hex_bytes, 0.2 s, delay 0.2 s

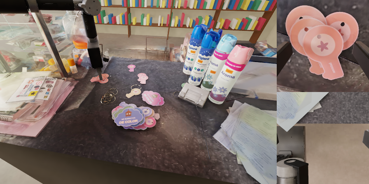R 513 48 25, 5 96 27, 99 -1 -15, 82. L -188 362 548, 0 100 0, 26 0 -97, 60. Base. Head 9 41. Camera 394, 0 66 75, 100 0 0

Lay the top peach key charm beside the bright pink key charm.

8008008008008008000007FF809837800800800459800800800800800
